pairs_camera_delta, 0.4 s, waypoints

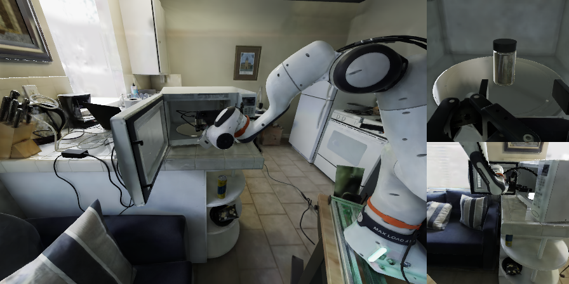R -49 -100 888, -27 -28 92, 96 -9 26, 74. Camera 982, 2 -91 -41

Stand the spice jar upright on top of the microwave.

position x=-13 y=-3 z=+23 rotation rx=-0.1 ry=-1.2 rz=-1.4 grip=-1
